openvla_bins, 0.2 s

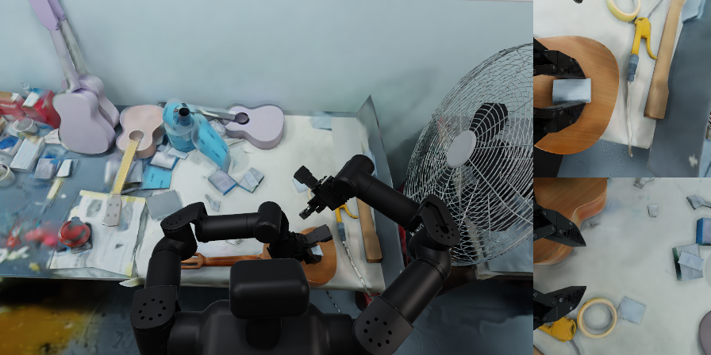R 160 113 1235, -21 32 92, 66 -65 37, 65. L 176 268 1184, 49 27 83, 30 84 -46, 40. Camera 1249, 1 -49 -87

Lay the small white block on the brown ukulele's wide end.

128 128 128 128 128 128 155 128 128 128 128 128 128 67
